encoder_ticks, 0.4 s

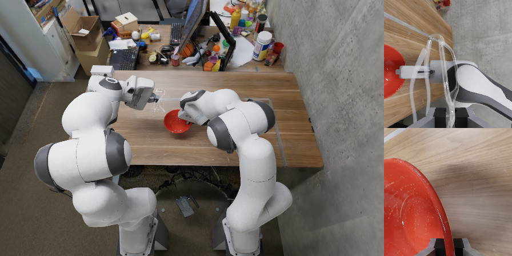R joints 27 27 -3 -123 65 149 12, 522 3 91, 4 51 -86, 0 -86 -51, 4. L joints 11 -7 -2 -134 -66 101 85, 478 160 362, 7 -90 -43, -4 -43 90, 8. Camera -185 -1 1176, 53 -1 -85, 0 -100 1
2353,2353,2008,645,2786,3739,2189,4,2178,1968,2028,525,1292,3195,3015,8

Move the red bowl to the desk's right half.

2301,2317,1976,600,2738,3680,2153,0,2178,1968,2028,525,1292,3195,3015,0
